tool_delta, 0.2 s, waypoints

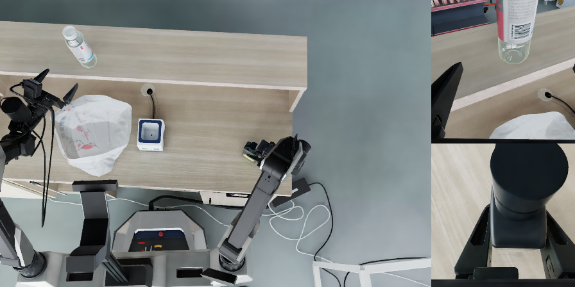R 137 1417 366, -73 53 44, 52 0 86, 36. L -498 1141 529, 45 14 88, 89 0 -46, 105. Camera 1489, 0 96 27, 100 0 0

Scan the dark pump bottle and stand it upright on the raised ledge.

R500500501500500500464 L501500499499500500501
